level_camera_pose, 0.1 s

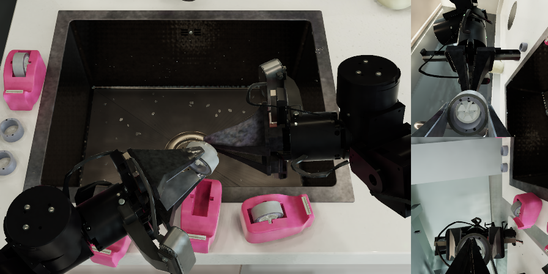R 17 517 299, -99 14 1, 14 99 -8, 3. L -10 519 271, 84 -4 54, 10 99 -8, 42. Camera 686, 1 86 51, 100 -1 0
R504629325401514501514599492003 L498630318584496554510599492042

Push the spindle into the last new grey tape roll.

R503630324401514502514599491000 L498630318584495554511599492031
